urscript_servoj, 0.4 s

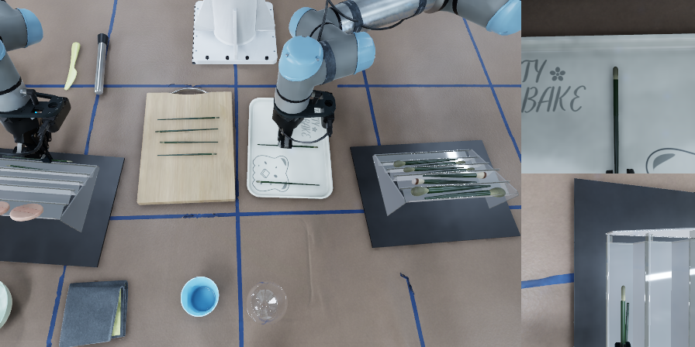R joints 41 -93 105 -59 103 -23, 454 -469 50, 26 -4 -96, 96 -11 26, 4. L joints -29 -127 -92 -93 -109 205, 412 114 36, 1 0 -100, 100 -7 1, 15. Camera 847 -13 808, -40 8 -91, 6 100 6
servoj([0.7167, -1.6181, 1.8319, -1.0301, 1.8025, -0.4030]) # right
rq_move(244) # right
servoj([-0.5017, -2.2198, -1.6075, -1.6287, -1.8983, 3.5764]) # left
rq_move(212) # left

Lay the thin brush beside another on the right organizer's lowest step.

servoj([0.7018, -1.6028, 1.7882, -0.9975, 1.7935, -0.3911]) # right
rq_move(255) # right
servoj([-0.4959, -2.2063, -1.5740, -1.6755, -1.8963, 3.5725]) # left
